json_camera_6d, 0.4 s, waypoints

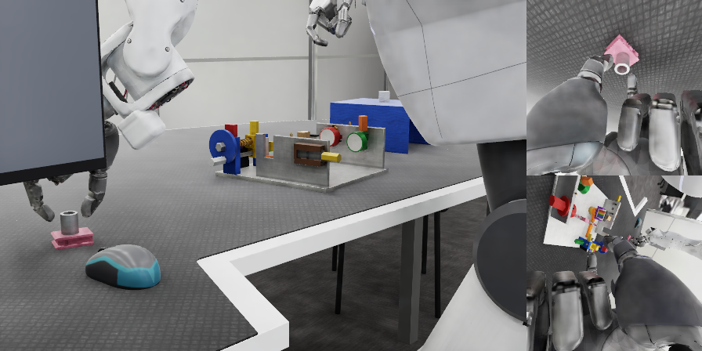R 148 -296 1386, 10 87 -49, 73 -40 -56, 26, tips -51 -79 195, -48 -112 195, -28 -79 94, -8 -80 88, 11 -86 81. L -250 47 823, 1 98 19, -88 10 -46, 34, tips -51 77 191, -49 121 192, -26 85 90, -5 87 85, 13 92 75. Camera 251, 0 -98 -20
{"right": {"position": [0.148, -0.296, 1.386], "rotation": [0.677, 0.302, 0.671, 0.730, -0.397, -0.557], "gripper": 0.026, "thumb": [-0.051, -0.079, 0.195], "index": [-0.048, -0.112, 0.195], "middle": [-0.028, -0.079, 0.094], "ring": [-0.008, -0.080, 0.088], "little": [0.011, -0.086, 0.081]}, "left": {"position": [-0.250, 0.047, 0.823], "rotation": [0.470, 0.168, -0.867, -0.883, 0.097, -0.460], "gripper": 0.034, "thumb": [-0.051, 0.077, 0.191], "index": [-0.049, 0.121, 0.192], "middle": [-0.026, 0.085, 0.090], "ring": [-0.005, 0.087, 0.085], "little": [0.013, 0.092, 0.075]}}

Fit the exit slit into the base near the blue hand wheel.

{"right": {"position": [0.148, -0.297, 1.386], "rotation": [0.678, 0.303, 0.670, 0.729, -0.398, -0.557], "gripper": 0.028, "thumb": [-0.051, -0.080, 0.195], "index": [-0.048, -0.112, 0.195], "middle": [-0.028, -0.079, 0.094], "ring": [-0.008, -0.080, 0.088], "little": [0.011, -0.086, 0.081]}, "left": {"position": [-0.249, 0.054, 0.825], "rotation": [0.470, 0.169, -0.867, -0.883, 0.098, -0.459], "gripper": 0.037, "thumb": [-0.050, 0.078, 0.191], "index": [-0.049, 0.121, 0.192], "middle": [-0.026, 0.085, 0.090], "ring": [-0.005, 0.087, 0.085], "little": [0.013, 0.092, 0.075]}}
